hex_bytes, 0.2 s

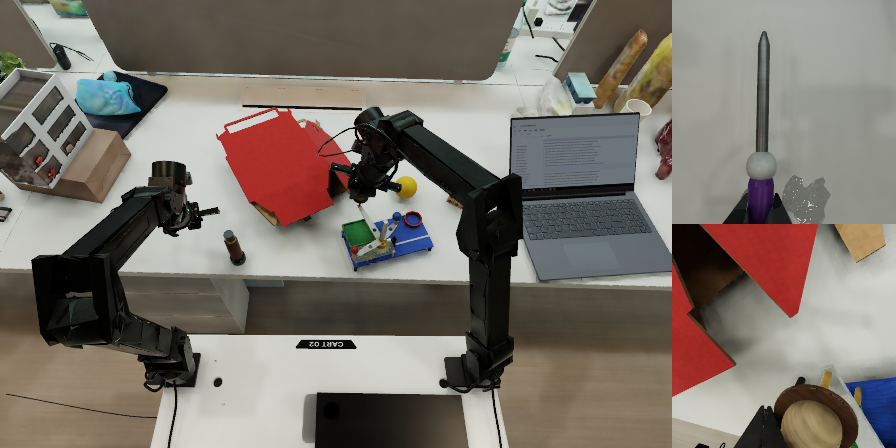R 51 759 549, -35 94 5, 93 35 -10, 0. L -338 799 496, -16 91 39, 97 7 23, 11. Camera 869, 1 85 53, 100 -2 0

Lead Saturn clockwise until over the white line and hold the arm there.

8618837D2800800800FFF7DA8EC5F8835823AE4FFF
